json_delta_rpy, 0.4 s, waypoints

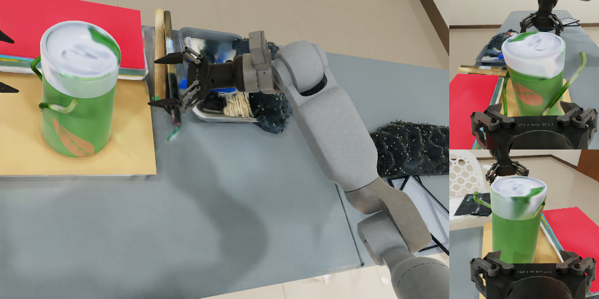R 583 1 204, 20 81 -55, 97 -23 1, 102. L 593 237 206, 8 -84 -54, -100 -9 -1, 102. Camera 145 196 811, 39 -44 -81, -19 -90 40

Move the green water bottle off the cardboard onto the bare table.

{"right": {"position": {"x": 4.7, "y": 37.7, "z": 3.4}, "rotation": {"roll": -1.9, "pitch": 0.6, "yaw": 6.0}}, "left": {"position": {"x": 5.8, "y": -9.2, "z": 2.6}, "rotation": {"roll": 2.2, "pitch": 0.9, "yaw": -6.5}}}
